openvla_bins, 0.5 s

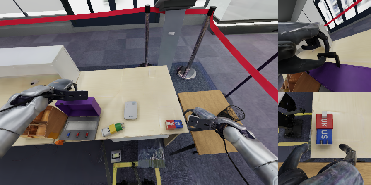R 265 156 566, -47 53 70, -7 -81 58, 68, tips 72 67 133, 63 156 132, 38 110 68, 21 117 74, -1 120 70. L -362 8 582, 2 46 89, 0 89 -46, 13, tips 54 -117 126, 41 -138 134, 17 -116 74, -1 -125 83, -22 -128 77. Camera 638, -3 -58 -82

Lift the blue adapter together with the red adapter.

125 132 134 128 128 128 176 128 128 128 128 128 128 128 128 128 128 128 128 128 128 128 128 128 130 128 128 128 14 128 128 128 128 128 128 128 128 128 128 128 128 128 128 128
